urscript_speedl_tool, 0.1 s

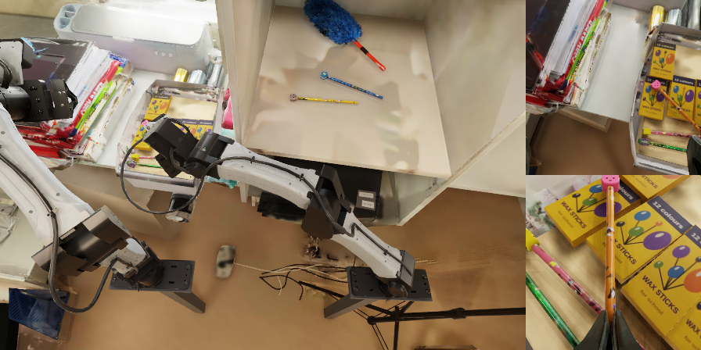R -223 656 446, -46 67 58, 73 -9 68, 5. L -412 441 413, -8 71 70, 99 0 11, 98. Camera 825, 1 87 50, 100 -2 0

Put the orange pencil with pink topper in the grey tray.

speedl(in_tool([-0.005, 0.001, 0.007, 0.00, 0.00, 0.00]), a=5) # right
rq_move(255) # right
speedl(in_tool([0.000, 0.000, 0.000, 0.00, 0.00, 0.00]), a=5) # left
rq_move(0) # left
